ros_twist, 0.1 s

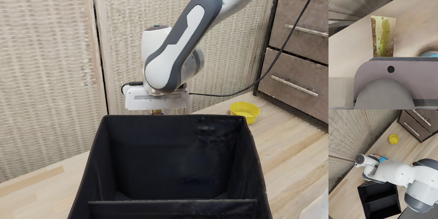R 514 171 106, 0 0 -100, -43 -90 0, 27. Camera -70 511 566, 72 -45 -52, -53 -85 0

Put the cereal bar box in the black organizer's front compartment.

twist: {linear: {x: -0.005, y: 0.000, z: 0.028}, angular: {x: 0.00, y: 0.00, z: 0.00}}
gripper: {position: 0.022}
